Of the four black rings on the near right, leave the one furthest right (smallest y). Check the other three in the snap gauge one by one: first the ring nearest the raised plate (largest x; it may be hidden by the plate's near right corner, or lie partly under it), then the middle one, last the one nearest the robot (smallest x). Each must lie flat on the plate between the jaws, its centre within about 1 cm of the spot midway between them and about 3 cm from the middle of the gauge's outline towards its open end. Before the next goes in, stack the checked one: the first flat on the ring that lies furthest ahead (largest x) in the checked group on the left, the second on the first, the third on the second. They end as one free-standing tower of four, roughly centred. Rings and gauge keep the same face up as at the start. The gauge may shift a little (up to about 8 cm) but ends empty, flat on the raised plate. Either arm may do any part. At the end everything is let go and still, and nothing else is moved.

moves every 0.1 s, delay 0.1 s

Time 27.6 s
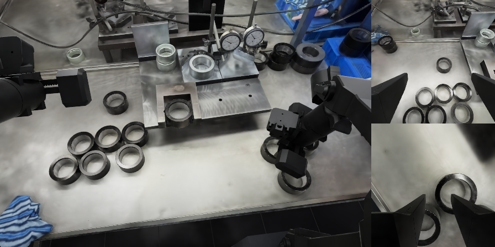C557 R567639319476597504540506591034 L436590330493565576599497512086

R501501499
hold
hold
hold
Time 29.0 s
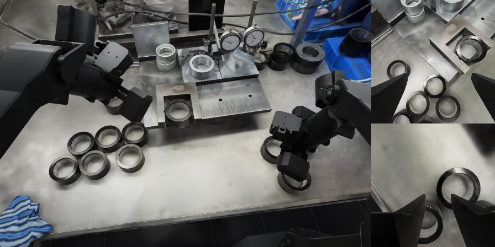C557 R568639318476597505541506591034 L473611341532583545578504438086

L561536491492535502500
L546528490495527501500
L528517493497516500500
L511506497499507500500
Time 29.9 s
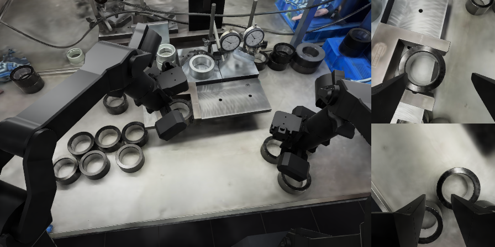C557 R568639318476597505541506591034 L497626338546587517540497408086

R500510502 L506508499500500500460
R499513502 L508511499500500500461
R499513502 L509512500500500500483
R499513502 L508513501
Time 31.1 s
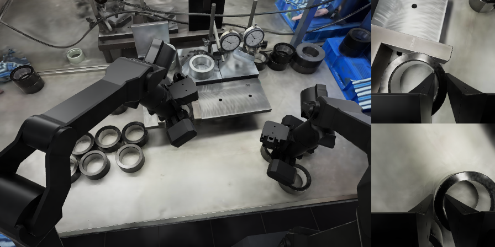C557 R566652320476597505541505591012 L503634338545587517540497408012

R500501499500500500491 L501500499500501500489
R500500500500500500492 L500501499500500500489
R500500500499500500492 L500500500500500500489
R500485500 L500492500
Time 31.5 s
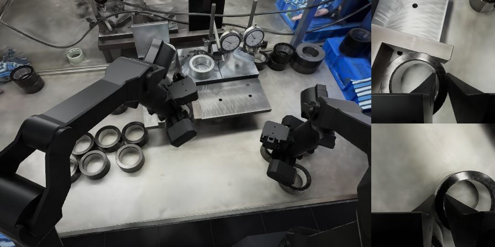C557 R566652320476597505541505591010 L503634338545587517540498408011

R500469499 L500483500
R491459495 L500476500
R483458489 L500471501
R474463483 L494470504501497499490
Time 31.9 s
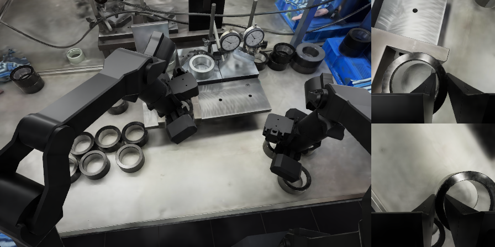C557 R564641318477597504541507591009 L503629338545588516540497408007

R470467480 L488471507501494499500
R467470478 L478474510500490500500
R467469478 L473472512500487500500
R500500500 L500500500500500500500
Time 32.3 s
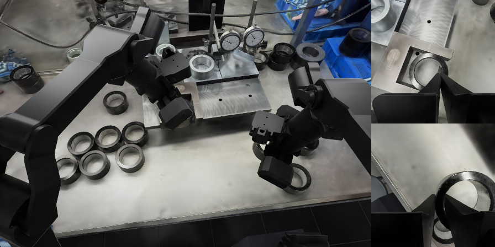C557 R552628310477597504541506591009 L497618341544587521548497412000

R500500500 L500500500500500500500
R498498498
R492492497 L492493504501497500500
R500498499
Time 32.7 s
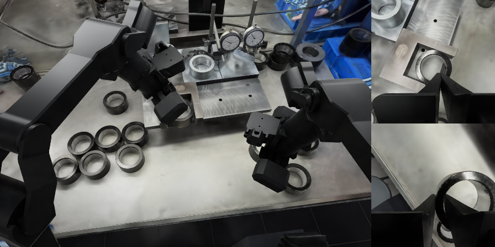C557 R551627308477597504542506591009 L496616342543587522551496414000

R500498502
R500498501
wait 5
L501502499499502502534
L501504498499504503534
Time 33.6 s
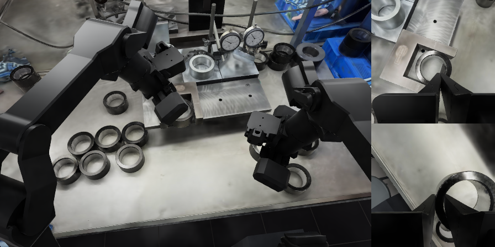C557 R551626309478597504541505591009 L496616342543588522550497413003

L502505497499507505527
L501507497498508505505
L501506497498509505500
L501504498499506503500
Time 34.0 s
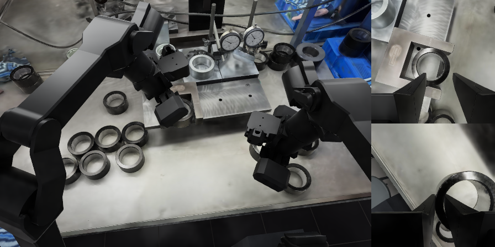C557 R551626309478597504541505591009 L496618340540590516542497409034

L502503498500505503500
L501504499500505504500
L501504499499506504500
L501504498499506503500
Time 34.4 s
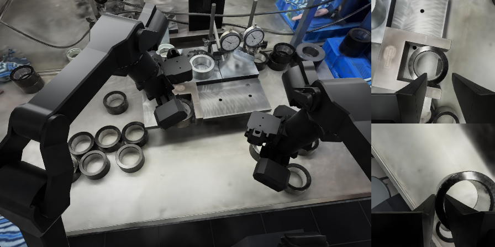C557 R551626309478597504541505591009 L497620340536592512534498406033

L501504498499505503500
L501505498499505504500
L501504498499505504500
L501503498499505503500
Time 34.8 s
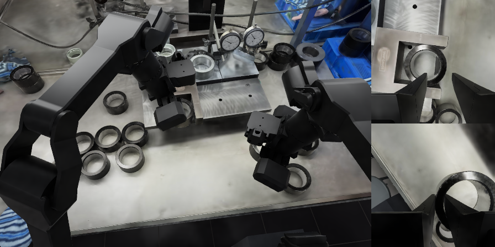C557 R551626309478597504541505591009 L497622339533594507527498404033

L501503499499505503500
L500504499499505503500
L501504499500505503500
L501504498500505503500
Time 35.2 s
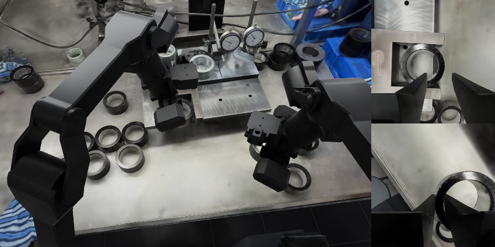C557 R551626309478597504541505591009 L497623338529596504521498402033

L501503499500504503500
hold
hold
hold
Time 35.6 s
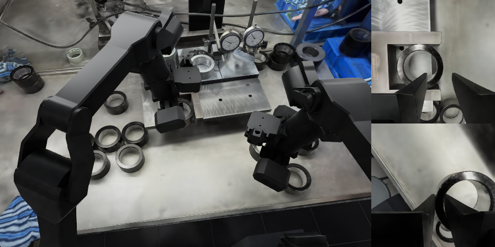C557 R551626309478597504541505591009 L498624338526596502516498401033

hold
L502504500
L503508500
L502507500
L501506499
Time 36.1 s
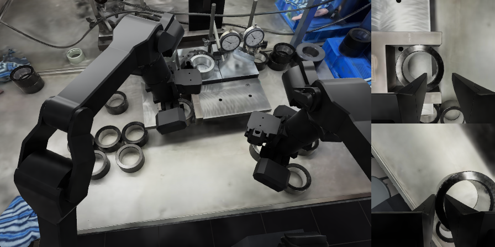C557 R551626309478597504541505591009 L498626338527596502516498401033

L502508499
L502509500
L502507500
L502506500
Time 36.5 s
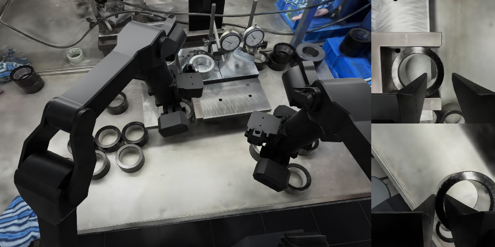C557 R551626309478597504541505591009 L499629337527596502516498401033

L502506500
L502506500
L501505500
L501505500
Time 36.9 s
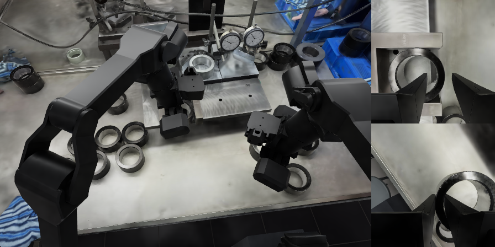C557 R551626309478597504542505591009 L500631337527596503516498401033

L501505500
L501505501
L501505500
L501504500
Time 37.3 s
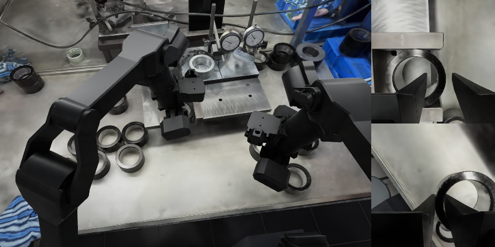C557 R551626309478597504542505591009 L500633338527596503516498401033

L500504500499500500494
L500504500500500500494
L501505500
L502506500
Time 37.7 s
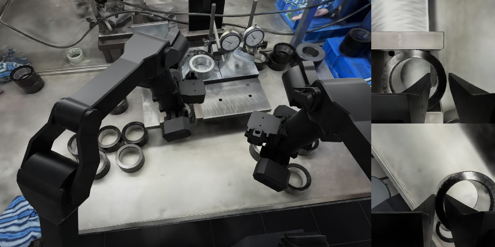C557 R551626309478597504542505591009 L501634338527596502516498401025

L502504500
L500503500499500500473
L499501500500500500473
L500501500500500500487
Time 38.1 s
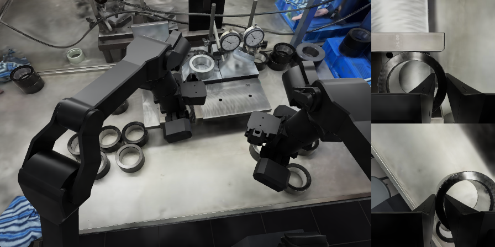C557 R551626309478597504542505591009 L501636338527596502516498401011

L500501500500500500490
L500500500500500500490
L500500500500500500490
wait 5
L500499500499500501490
L499497500499500503490
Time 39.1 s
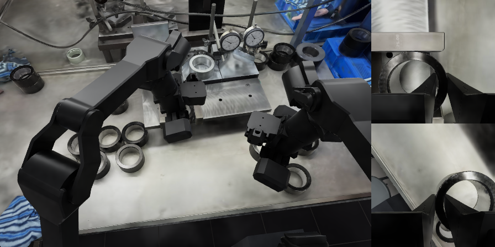C557 R551626309478597504541505591009 L501636338526596502516498401010

L500497500
L500496500
L500495500
L500494500
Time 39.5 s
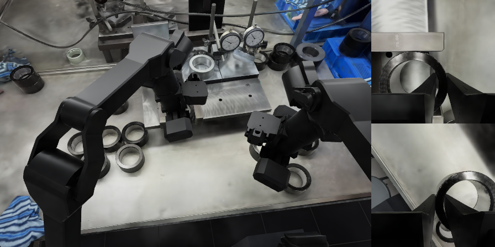C557 R551626309478597504541505591009 L501635337524597501515497401010

L500493500
L500493501
L500492501
L500492501
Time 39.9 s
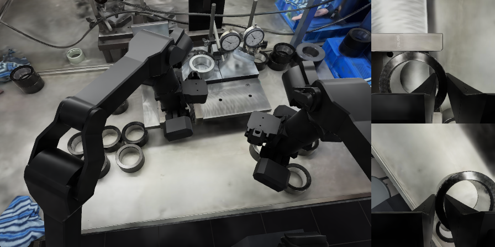C557 R551626309478597504541505591009 L501634337524597501516497401009

L500493501
L500493501
L500493501
L500493501
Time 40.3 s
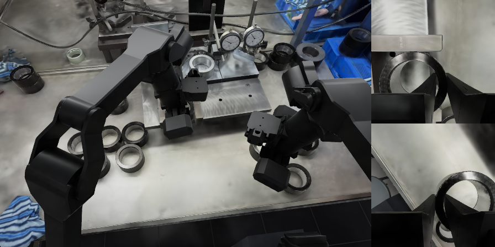C557 R551626309478597504541505591009 L501632337524597501516497401009

L500493501
L500495501
L500496501
L500498500
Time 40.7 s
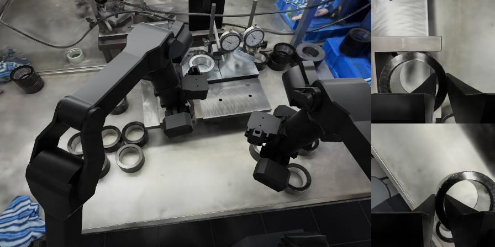C557 R551626309478597504541505591009 L501630337524597501516497401009

L500497501
L500497501
L500497501
L500498501
hold
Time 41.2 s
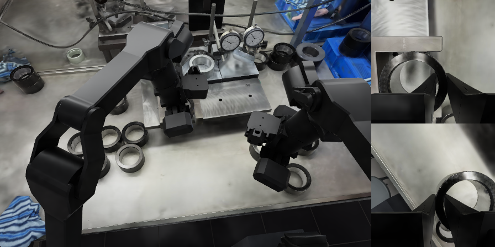C557 R551626309478597504541505591009 L501630338524597501516497401009

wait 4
L499488500
L498476500500499500491
L491476504501495500491
L485483507500492500491
L489493505500494500491
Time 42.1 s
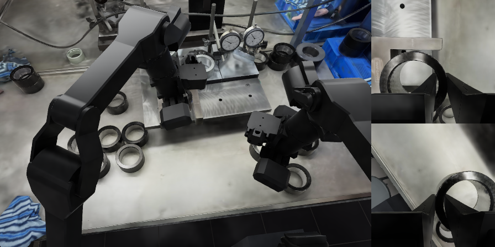C557 R551626309478597504541505591009 L499622339524597503519498402009

L496497502
hold
hold
hold
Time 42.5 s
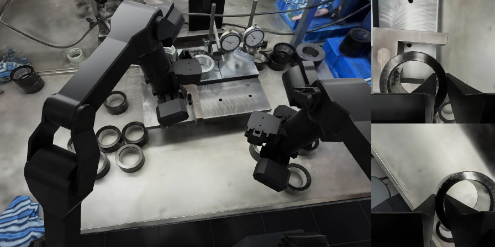C557 R551626309478597505541505591009 L497621340524597504523498403009

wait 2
L491502507499495500491
L466507524499481500491
L433514541500464501491
L406520548499452501491
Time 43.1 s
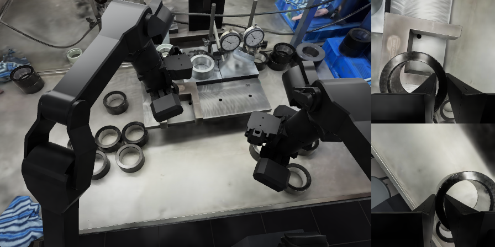C557 R551626309478597505541505591009 L488623345523597507539497408009

L396521542500450500491
L407518528500457500491
L438512514500472500491
L475505504500488500491
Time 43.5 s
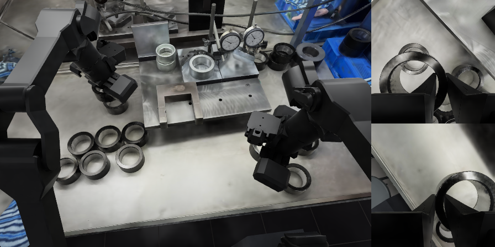C557 R551626309478597505541505591009 L450630359513597518586498448009

L496501501
hold
hold
hold
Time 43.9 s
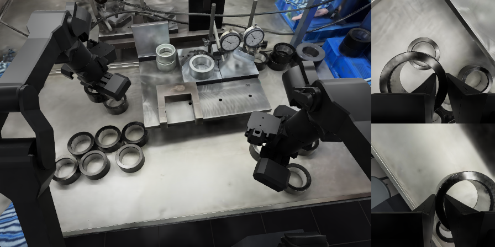C557 R551626309478597505541505591009 L447631360512597519588498453009

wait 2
R495499503499498500492
R482493512499492500492
R463486522500484500492
R444483527501479500492
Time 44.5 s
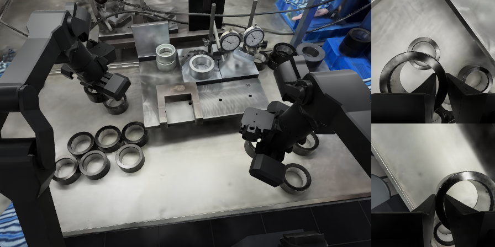C557 R546625312477597502534506594009 L447631360512597519588498453009

R429484525501476500492
R421488517501475500492
R423492507501477500492
R435496500500481500492
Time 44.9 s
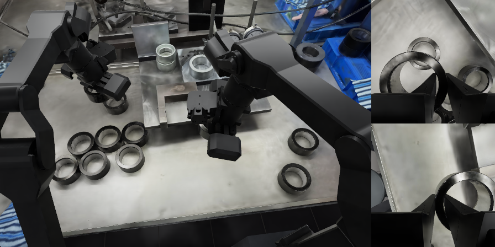C557 R518620322478597495502505600009 L447631360512597519588498453009

R458499497500488500492
R483500499500495500492
R497500500
hold
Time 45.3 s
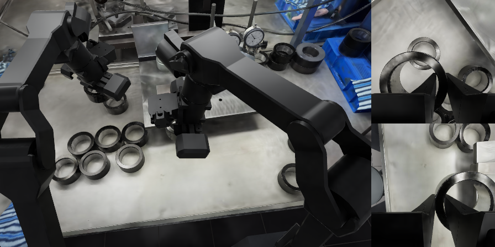C557 R503620321479597492488506599009 L447631360512597519588498453009

hold
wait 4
L501504502
L502507504
L503511505
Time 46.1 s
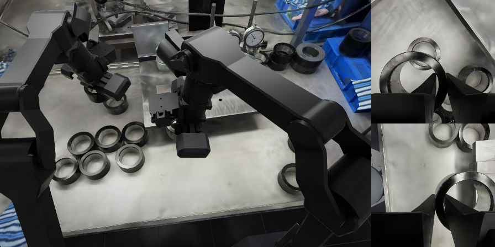C557 R503620322479597492488506599009 L447632360512597519588498453009

L504512506
L504511506
L503511506
L503511506
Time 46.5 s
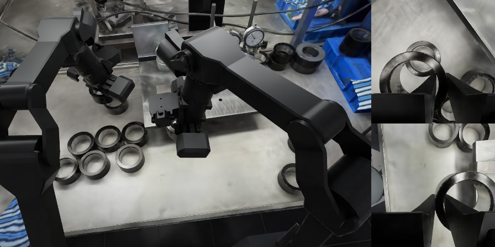C557 R503620322479597492488506599009 L449636362512597519588498453009

L503511505
L504510506
L504511506
L504511506
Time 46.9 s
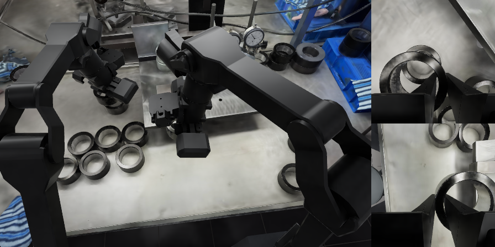C557 R503620322479597492488506599009 L450640364513597519588498453009

L503511505
L503511504
L502510503
L501509502
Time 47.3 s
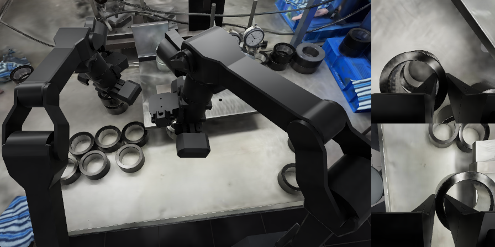C557 R503620322479597492488506599009 L451645366513597519588498453009

L501510500
R500506500 L500506500500500500525
R501510500 L499502500500500500525
R502514500 L500499500500500500521
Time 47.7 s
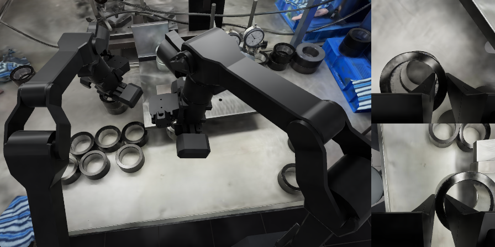C557 R503621321479597492488506599009 L451647367513597520588498453022

R501514501 L501503499
R501513504 L501500499
R500511506 L500498499
R499508509 L499495500
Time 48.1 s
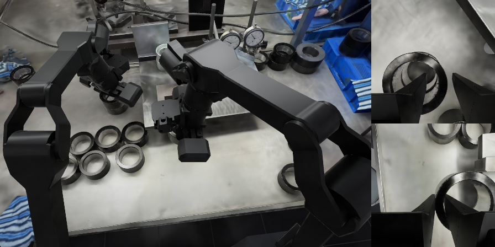C557 R504626322479597492488506599009 L451646367512597520588498453034

R499506512 L499494500
R498503514 L500494500
R498501514 L500494500
R498501513 L500494500
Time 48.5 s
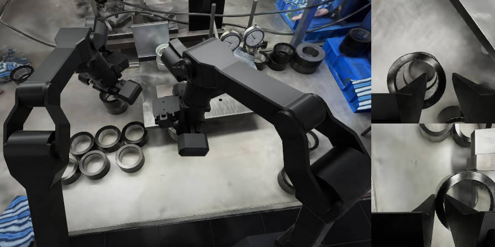C557 R503628327479597492488506599009 L451644367512597520588498453034

R499500514 L500495499
R498500514 L500495500
R498500514 L499495500
R499501513 L500494500
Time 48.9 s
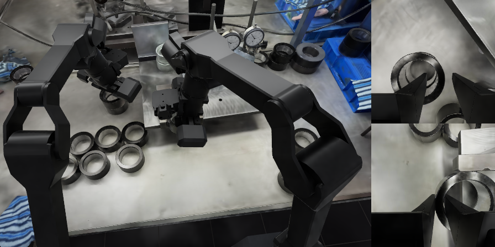C557 R502629332479597492488506599009 L451642367512597520588498453034

R498500514 L500495500
R499502512 L500494500
R499505510 L500494500
R499504505500500500526 L500497500
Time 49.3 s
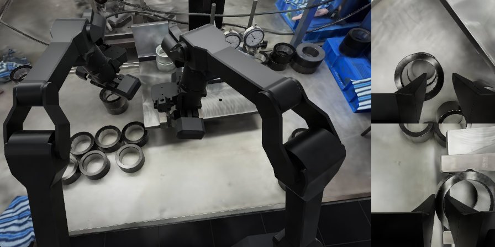C557 R502629337479597491488506599009 L451639367512597520588498453034

R499501501500500500526
R500499500500500500523
hold
hold
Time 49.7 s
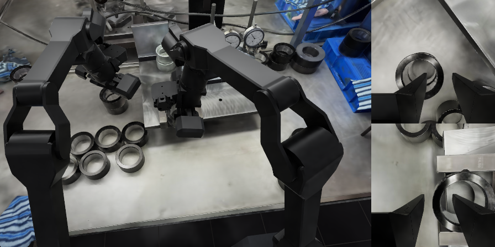C557 R502629338478597492488505599035 L451639367512597520588498453034

R500502500
R500502500
hold
R502483498 L504486491
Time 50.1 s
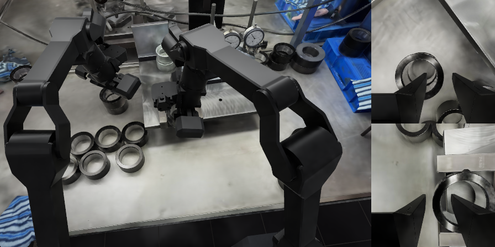C557 R502630338478597492488506599034 L451639367512597519588498453034

R503465498 L508473481
R509463492 L509469479
R515471487 L508473482
R511487491 L504486490
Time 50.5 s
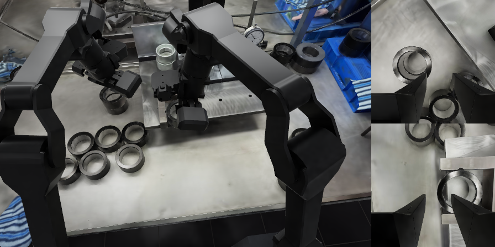C557 R504618336478597491488506599034 L454629361512597520588498453034

R503496497 L502495496
hold
hold
hold
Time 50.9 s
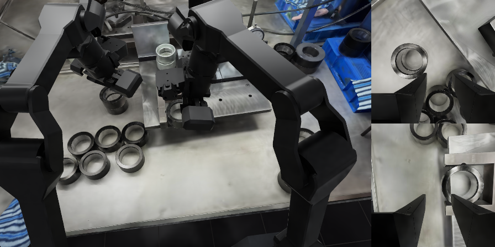C557 R506616335479597491488506599034 L455627359512597519588498453034

hold
R504500501
R515502503
R531505505501501499500
R546508506
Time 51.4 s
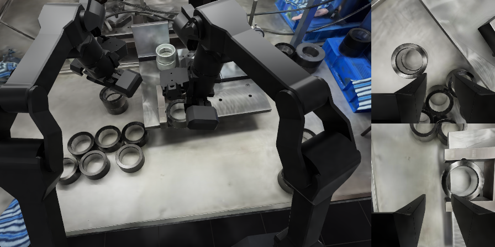C557 R510617335478597491488506599034 L455627359512597519588498453034

R558511504501500498500
R567514499
R572516492500500498500
R575518483
